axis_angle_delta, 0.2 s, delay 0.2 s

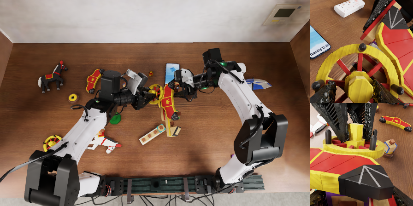R 353 -57 200, 0 86 -50, 99 6 10, 47. L 341 30 191, 35 -83 -45, -76 -52 38, 39. Camera 14 29 860, 39 -2 -92, -2 -100 1

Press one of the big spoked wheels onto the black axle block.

right position: -0.4 0.7 0.8; rotation: 0.87 -0.07 0.48 3.1; gripper: 0.1
left position: 0.0 -0.2 -0.2; rotation: 0.84 0.42 0.36 0.5; gripper: 3.8
